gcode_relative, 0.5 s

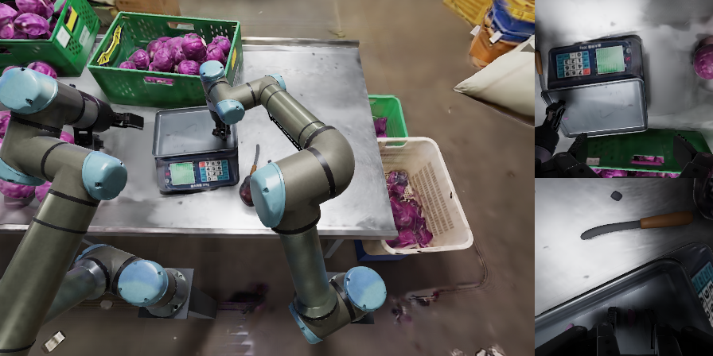R 566 140 138, 0 0 -100, -95 30 0, 32. L 373 359 423, 48 -2 -87, 2 100 -1, 88. Camera -118 -44 1032, 48 1 -87, 3 -100 0

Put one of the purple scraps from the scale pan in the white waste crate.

T1 G91 G1 X0.3 Y-0.5 Z-0.1 A0.1 B-0.1 C0.0 S0.0
